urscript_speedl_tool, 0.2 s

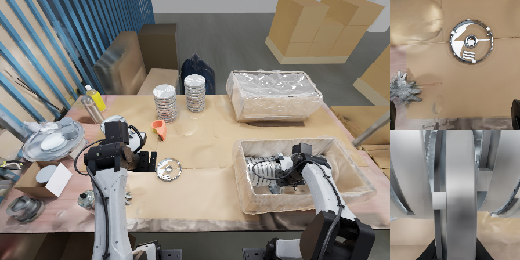R 384 720 316, 0 98 17, 100 -1 2, 20. L -204 540 316, 1 89 46, 100 0 -2, 98. Camera 838, 0 75 66, 100 0 0

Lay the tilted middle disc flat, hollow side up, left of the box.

speedl(in_tool([0.013, 0.001, -0.042, 0.01, 0.02, 0.00]), a=5) # right
rq_move(255) # right
speedl(in_tool([0.000, 0.000, 0.000, 0.00, 0.00, 0.00]), a=5) # left
rq_move(0) # left
